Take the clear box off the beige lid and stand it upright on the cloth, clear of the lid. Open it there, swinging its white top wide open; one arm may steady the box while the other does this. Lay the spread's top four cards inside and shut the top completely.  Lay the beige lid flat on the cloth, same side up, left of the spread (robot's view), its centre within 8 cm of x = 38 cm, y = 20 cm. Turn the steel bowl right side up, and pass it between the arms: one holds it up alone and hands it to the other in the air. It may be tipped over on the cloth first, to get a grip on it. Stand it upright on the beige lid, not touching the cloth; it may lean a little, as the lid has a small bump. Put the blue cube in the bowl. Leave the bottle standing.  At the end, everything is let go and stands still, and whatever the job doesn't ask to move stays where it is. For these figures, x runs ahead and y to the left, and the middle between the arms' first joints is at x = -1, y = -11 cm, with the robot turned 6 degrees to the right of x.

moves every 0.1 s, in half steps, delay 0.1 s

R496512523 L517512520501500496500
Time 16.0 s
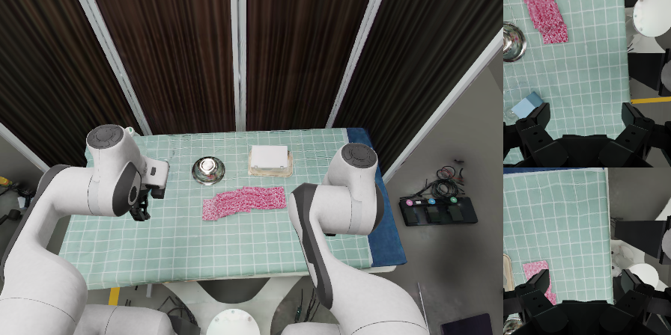C561 R552724331500600500497500400085e547638214 L428721337501600501497501400085e422638219

R496524546500500503500 L532526540499500492500
R493532562499500504494 L542536553499500489495
R494530560499500504494 L539534553498500490495
R493524559502500504493 L540526549499500489493
R490528562502500504500 L541528547499500489500
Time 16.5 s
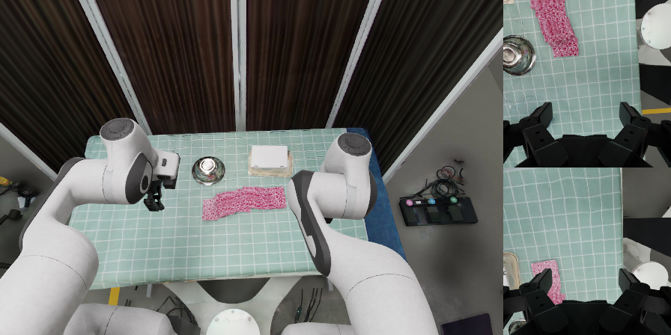C561 R551730342498600500497500400079e548633228 L436728348508600500497501400080e422634232

R492534566499500504494 L539530550499500489495
R492534566 L537530549499502489500
R495530566499500504494 L538528548499502489495
R493528565501500506500 L538528548501500490500
R495518540 L524518530501500493500
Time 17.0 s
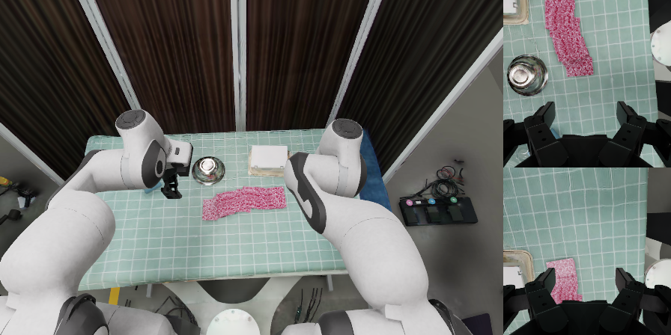C561 R549739359495600500497500400070e549631247 L446736360518598500497500400073e423631249

R494522542 L524518530501500493500
R492524550500500503500 L530520536499500492500
R494522547 L526520532499500494500
R496524546499500504493 L527524536498500493495
R495520550502500504493 L530520538501500490495
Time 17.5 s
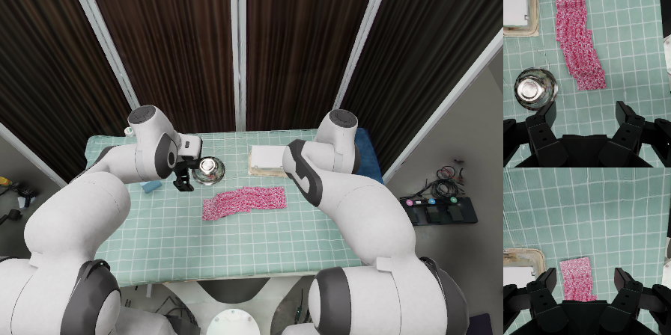C561 R548745370493600500497499400068e549632263 L453742368523597499497500400071e425631262

R492532566501500506492 L541530550499502489493
R492540569 L542536553499500489500
R493530562499500504495 L539530550499500489495
R494522555 L538526548501500490500
R493522549500500503495 L540530549499500489500
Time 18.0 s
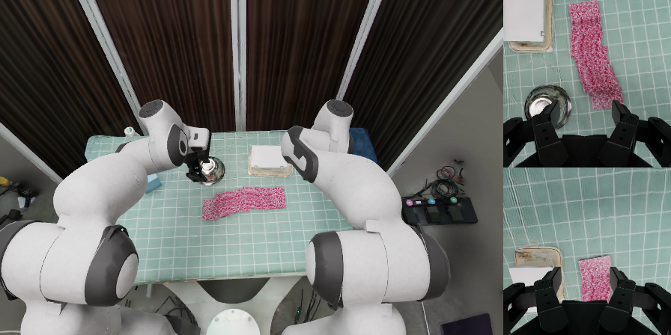C561 R546752385489599500496500400057e549637278 L462749380532595499497500400061e428634276

R493524549500500503500 L541532550499500489500
R493524549501500506500 L539532550499502489495
R496524546 L541528550501502490495
R495522543 L541528550502500488494
R492518540500500503500 L539530550499500489500
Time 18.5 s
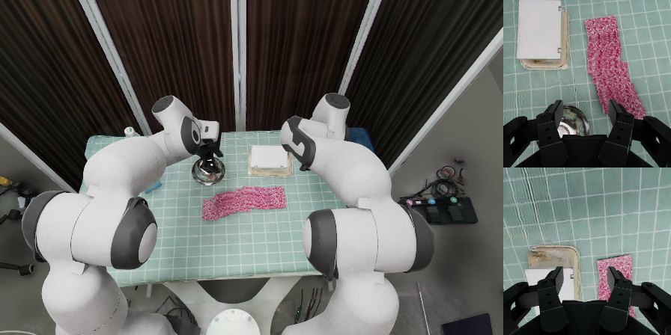C561 R545759397487599501496500400053e550643290 L472757392541591498496500400055e432640292

R492518540500500503494 L537532549499500489495
R497522541499502504494 L540530552499500489500
R496520539497500503494 L541528550500500487495
R496516536 L540530549499500489500
R496514530500500503500 L535528545499500489495
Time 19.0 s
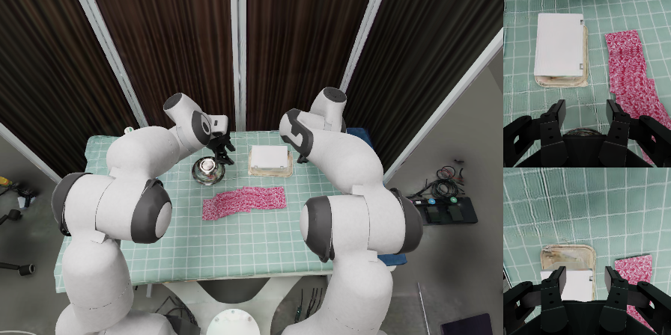C561 R544764407485599500496500400046e550649299 L482765404549587498497500400048e435649305

R497514526 L530522538499502492500
R496514523 L524516530501502493500
R497506516 L514508517
R497504510 L511508515498500496500
R499504507 L511508515
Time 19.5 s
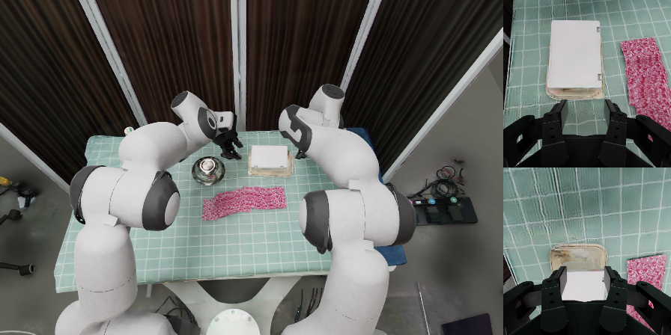C561 R543766412483599501496500400045e550653304 L488770412554584498496500400044e436657313

R499506510 L514510517499500494500
R499506510 L513508513
R499504507 L509506511
R499504507 L508506512
R499504507 L511508512500500497500
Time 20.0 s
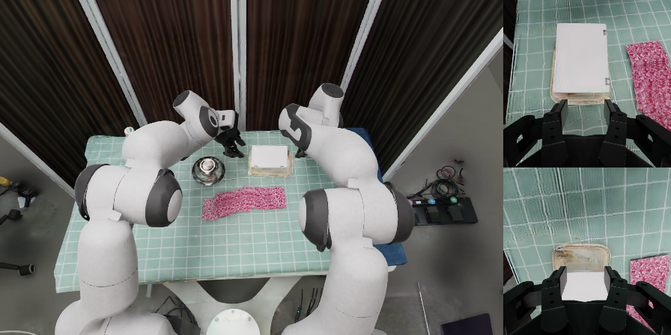C561 R543767414483599501496500400045e550655305 L491772416556583498496500400044e436660316

R499504507 L509508511
R499502504 L506502508
hold
hold
hold
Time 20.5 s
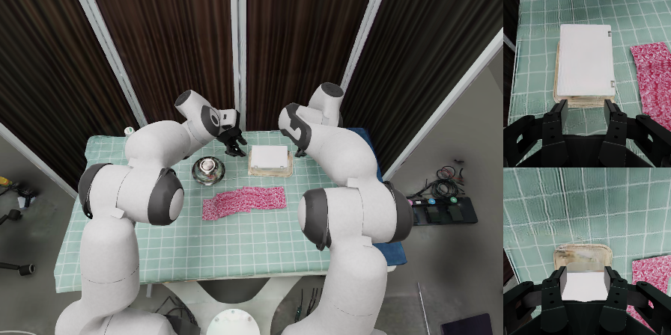C561 R543767415483599501496500400045e550656306 L492773417557582498496500400044e437662318

hold
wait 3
R499520502 L503518500
R499538502 L506536499
R499550504 L507548501
R499544504 L507544504501500498500
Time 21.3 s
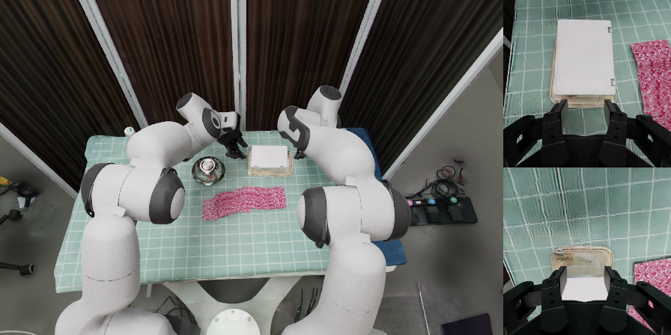C561 R543773415484599500496499400045e550658308 L493778416557582497496499400044e437664319

R497538503 L507538504
R499540502 L506540502
R497542503 L509540502
R493538505 L512536502
R489522504 L513520503
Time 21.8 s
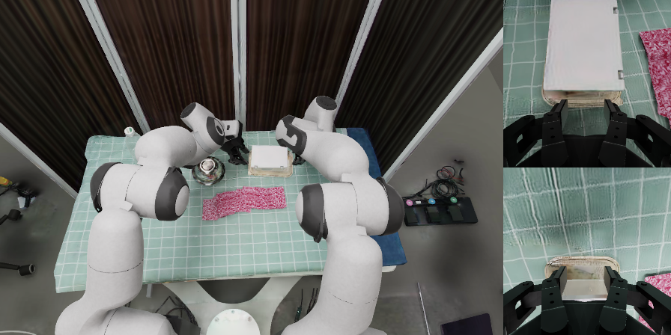C561 R542784415484599500496499400045e550663312 L495789417557582497496499400044e438670323

R487510503 L514510502
R485502503 L517504501
R483502502 L517504501
R480504502 L517506501
R480502502 L520504501
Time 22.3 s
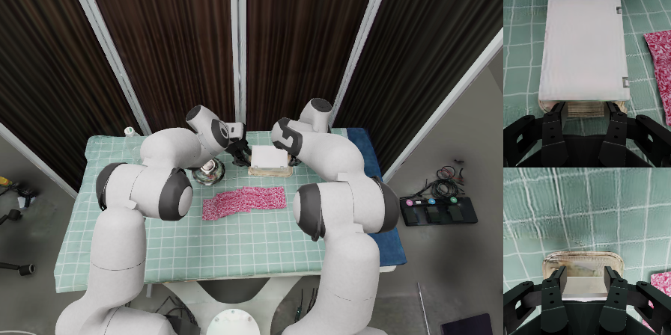C561 R538786415484599500496499400045e549664313 L499791417557582497496499400044e439673324

R489500501 L513502500
R492502501 L510500501
R490494499 L508488499
R490486499 L508478499
R490480499 L510468498
R490480497 L509464495
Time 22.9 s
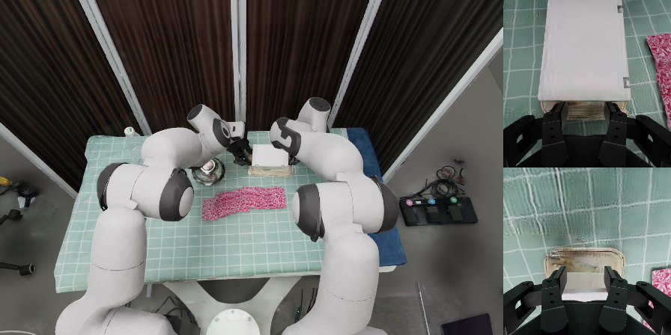C561 R538785416484599501496500400045e549664313 L499789417557582498496500400044e440672324

R490484497 L509468495
R490484497 L511470496
R490490497 L511480496
R490496497 L511490496
R488502495 L511498496
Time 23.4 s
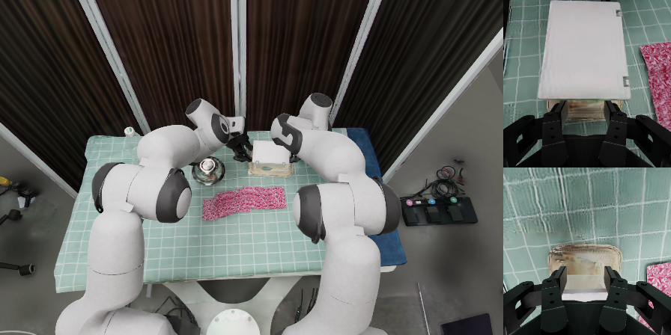C561 R538781416484599500496500400045e549662311 L499783417557582498496500400044e439669322

R488502498 L511498496
R488500498 L510496498
R488500498 L510496498
R488500498 L510496498
R488500498 L510496498
R508502484500500503500 L531498482
R528502466 L552498465
R543502455 L568498455
R537500458 L563496456
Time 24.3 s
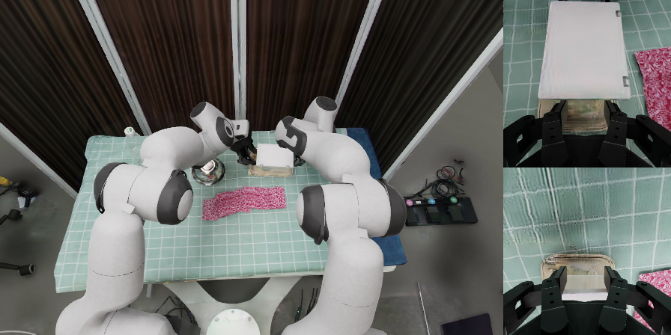C561 R546782410484599500496499400045e551659309 L507784412557582497496500400044e442667320

R529502462 L555496460
R532502462502498504500 L557496459498498499500
R536502460 L561496458
R536502460 L561496458
R533502460 L557496459
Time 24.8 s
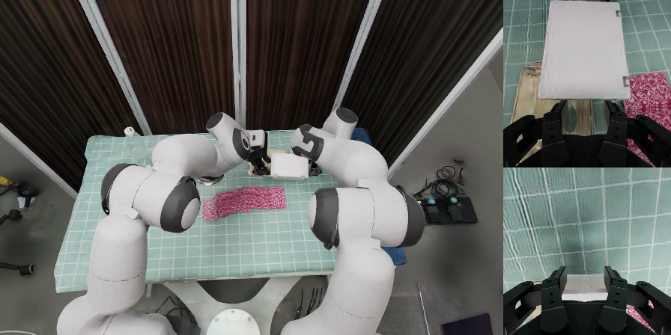C561 R557782402483599500496500400045e555654304 L518784403557582497496499400044e446665317

R533502460 L557496459
R535502459 L560496459
R535502459 L560496459502498501500
R533502460502500504500 L557496459
R533502460 L559494461
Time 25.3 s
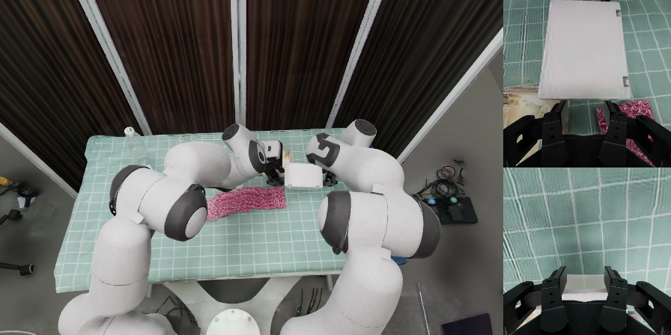C561 R570783392483599500496500400045e559650299 L531785393556583497497499400044e451663314

R533502460 L559494461
R533502460 L558496462
R533502460 L557496459
R533502460499500504500 L559496461
R533502460 L559496461
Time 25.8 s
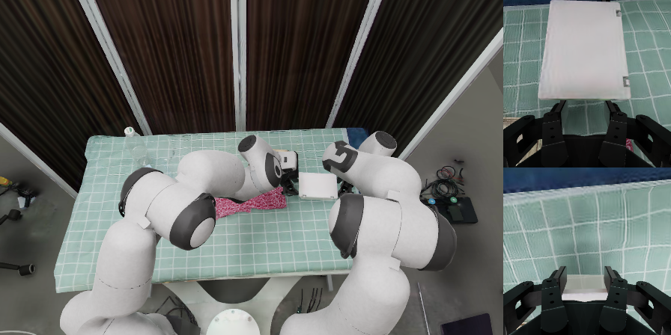C561 R584783381482598501496500400045e564648295 L545785382556583498497499400044e457663311

R535502461 L559496461
R525508466 L551502467
R516512474 L543508473
R502518486 L527514486
R494522495 L518516494
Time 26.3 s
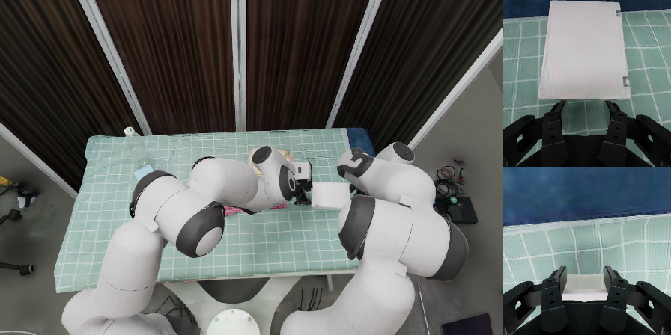C561 R593785373481598500496499400045e567647293 L554787374556583498497499400044e461664309

R487528500 L511518499
R487528500 L513520500
R489516501 L513510500
R489504501 L513498500
R497498500 L500492500
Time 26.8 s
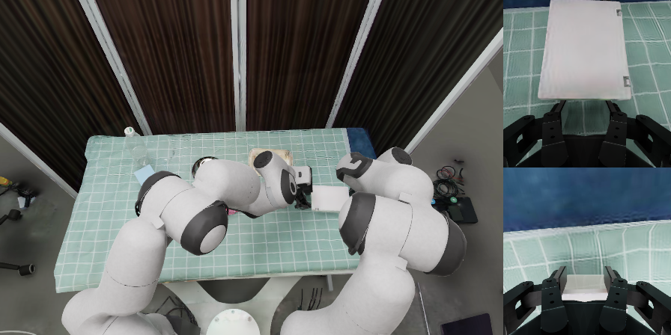C561 R593790373482598500496500400045e568649295 L555792374555583498497499400044e462667311

R510500498 L488492498
R515488497502494501500 L477490496
R518474500504488501500 L469490497
R506452499504478501500 L479468488
R496438502504472501500 L493446481
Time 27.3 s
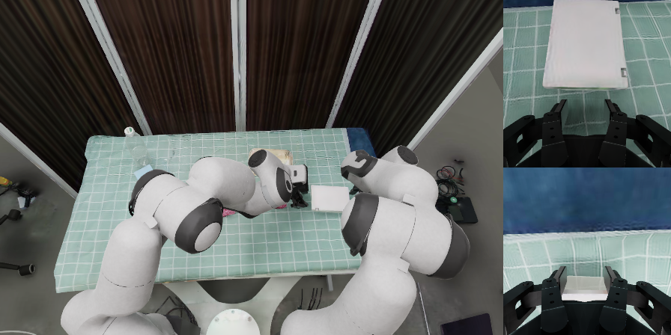C561 R596785373481598501506502400045e568648293 L550789374556583498497499400044e459664309

R486454507508468499493 L502442473502500501495
R485478508510466498493 L499458470503500503495
R482500509510466498491 L504488464507500501483
R483500512510466498500 L512498461510500498487
R482496516511466499491 L516506453513500497476
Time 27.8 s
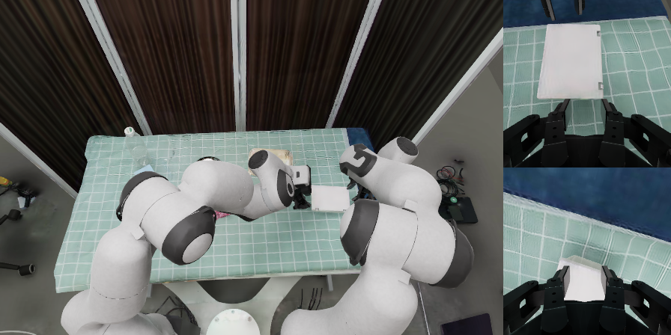C561 R592779376482598502537509408034e567645289 L553779366557582501497503400028e457657304

R480498515513464497500 L514508455513500497486
R479498516513464497492 L515508457514500496474
R477498515511466496500 L516510456512500495482
R480496515510466498493 L508508475507500498487
R480498515510466498500 L499504494503500500493
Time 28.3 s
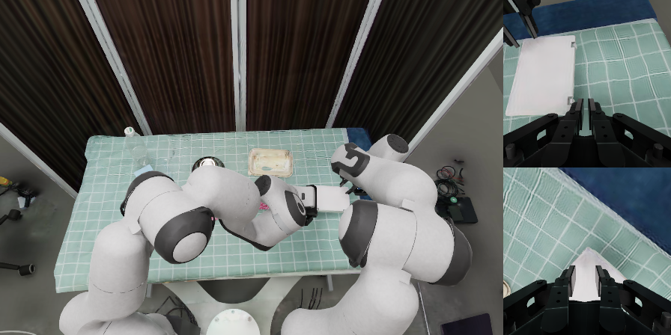C561 R586778381483598506563516424025e566645289 L557781355559580508497513401004e457657305

R480498515511466499492 L495498506
R480498517513466497500
R479498516513464497492 L498502496
R479500516510464498500
R479500516510466498493
